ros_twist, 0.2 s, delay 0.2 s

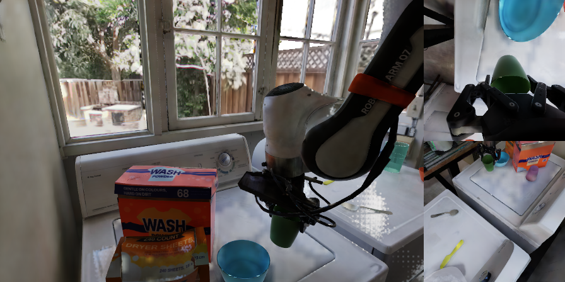R 408 76 101, 8 -21 -97, 93 37 0, 76. Camera 34 437 465, 88 -36 -30, -38 -93 1

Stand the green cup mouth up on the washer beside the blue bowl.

twist: {linear: {x: 0.000, y: 0.008, z: -0.029}, angular: {x: -0.13, y: -0.05, z: 0.01}}
gripper: {position: 0.036}
